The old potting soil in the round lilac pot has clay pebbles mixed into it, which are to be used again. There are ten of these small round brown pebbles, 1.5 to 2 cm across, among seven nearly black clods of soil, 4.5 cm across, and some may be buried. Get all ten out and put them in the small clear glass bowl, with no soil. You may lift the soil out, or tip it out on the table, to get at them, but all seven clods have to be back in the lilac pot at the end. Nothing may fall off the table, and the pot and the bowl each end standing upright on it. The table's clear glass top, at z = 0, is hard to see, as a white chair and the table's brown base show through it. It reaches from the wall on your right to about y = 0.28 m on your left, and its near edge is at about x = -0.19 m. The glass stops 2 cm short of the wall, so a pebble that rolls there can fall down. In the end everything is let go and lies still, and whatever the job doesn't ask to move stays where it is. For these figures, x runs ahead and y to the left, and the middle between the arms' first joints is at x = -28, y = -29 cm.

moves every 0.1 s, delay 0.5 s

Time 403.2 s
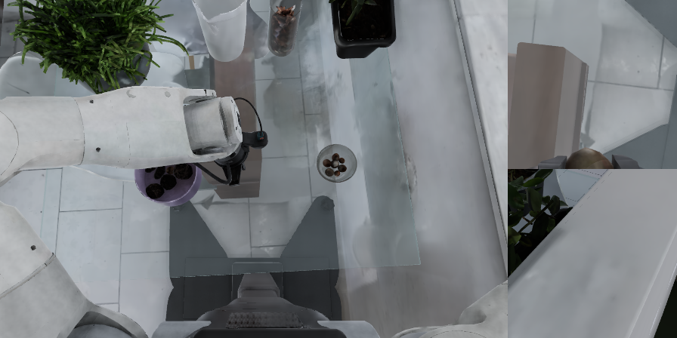C577 R630609353460556573587499549080e616603246 L496682299517599503512500401019e429571273

L536504503501502498490e533501506
L536504502500502498490e535500504
L534503504501503499490
L534504504
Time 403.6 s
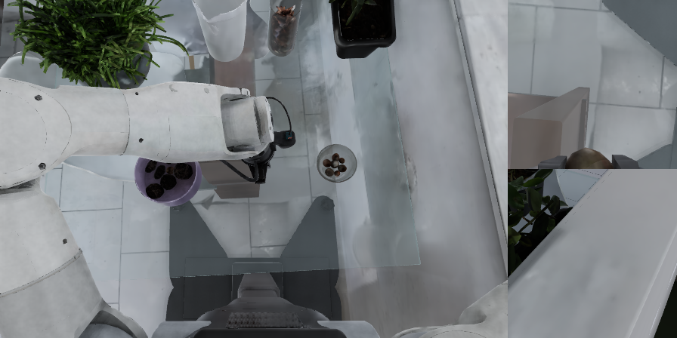C577 R630609353460556573587499549080e616603246 L509683300518598502509500400019e439572277

L536504502500502499490
L536505502500503498490e534505499
L535507503500503498490e535506498
L532509504
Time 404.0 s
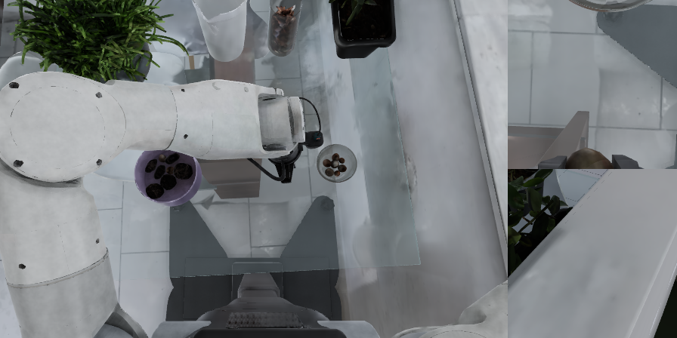C577 R630609353460556573587499549080e616603246 L523685301521598502505501400019e451574279

L519506503
L516509500500501499490
L518512501
L518514499500502499490
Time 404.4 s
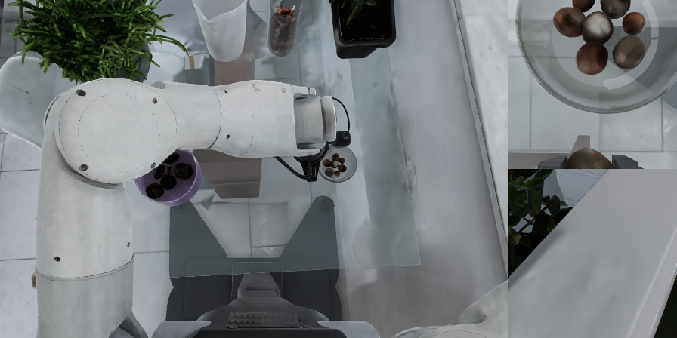C577 R630609353460556573587499549080e616603246 L539687301523597501501501400019e464578280

L510508501
L506508501e511503497
L506510501e512504497
L505510501
